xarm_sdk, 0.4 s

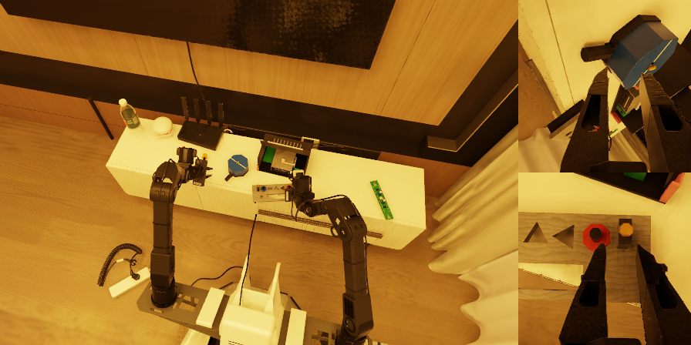R 469 -50 72, 68 21 -70, 30 -95 0, 19. L 456 316 83, 57 -35 -74, 80 5 60, 19. Camera -202 -51 1320, 49 12 -86, 24 -97 1
right.set_servo_cartesian([469.3, -50.1, 71.7, 179.8, -45.3, 17.7])
right.set_gripper_position(157)
left.set_servo_cartesian([456.0, 316.0, 82.9, 141.2, 18.2, 79.8])
left.set_gripper_position(161)

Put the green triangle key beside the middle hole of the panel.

right.set_gripper_position(168)
left.set_servo_cartesian([454.8, 371.6, 75.4, 148.1, 28.4, 95.2])
left.set_gripper_position(169)
